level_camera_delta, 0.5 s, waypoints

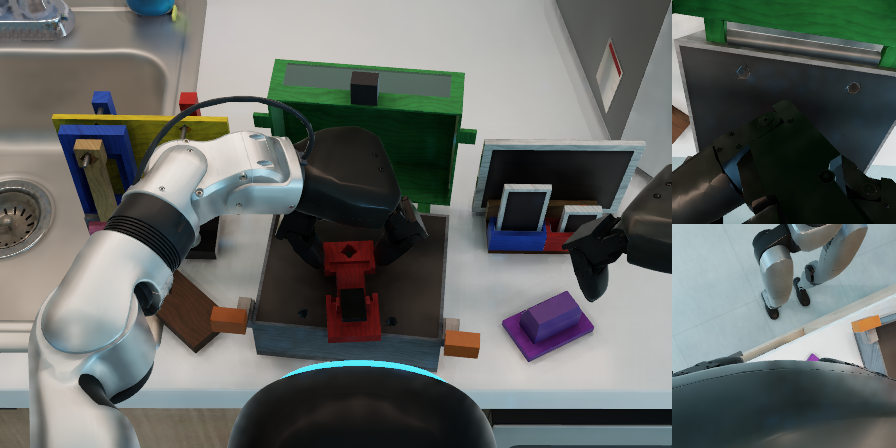R 210 607 366, -21 95 -24, -90 -10 42, 54, tips -43 49 123, -42 111 117, -61 44 48. L 1 681 465, -3 96 -26, 100 3 1, 42, tips 40 61 123, 43 111 118, 60 45 48. Camera 757, -1 81 59, 100 2 0

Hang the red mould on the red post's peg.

R500500500500500500506i500500500 L382440462565508499486
